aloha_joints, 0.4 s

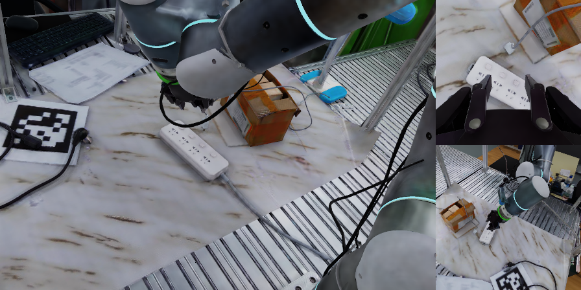R joints 24 -16 -4 126 -41 42 95, 568 -33 148, 15 -48 -86, -72 -65 25, 47. Camera -21 472 794, 49 -53 -70, -55 -81 23
[0.426, -0.280, -0.077, 2.201, -0.721, 0.735, 1.663, 0.50]

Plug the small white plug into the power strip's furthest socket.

[0.500, -0.398, -0.117, 2.122, -0.781, 0.646, 1.893, 0.50]
